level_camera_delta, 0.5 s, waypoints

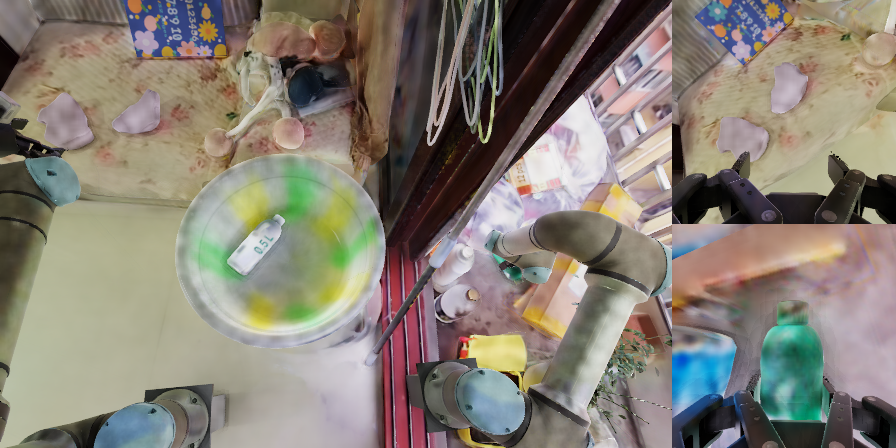R 784 1334 409, 0 100 -2, -92 -1 -39, 61. L -589 635 457, -3 81 58, 78 39 -50, 83. Camera 1362, 5 92 40, 100 -5 0

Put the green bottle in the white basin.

R502496494501502500454 L500501500500499500501
